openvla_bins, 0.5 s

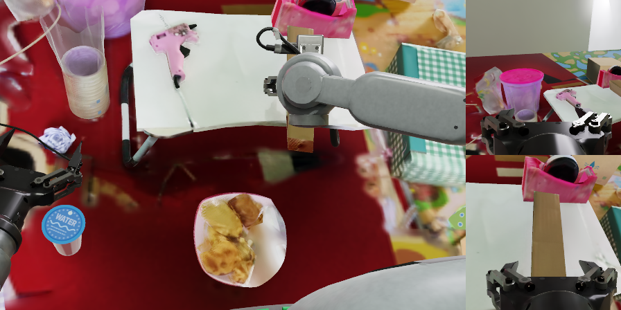R 134 -137 1051, 8 -13 99, 100 2 -8, 97. L -270 -26 769, 11 -68 73, 98 20 4, 97. Camera 1080, 15 -49 -86

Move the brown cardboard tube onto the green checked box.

130 125 152 129 127 128 146 128 128 128 128 128 128 255
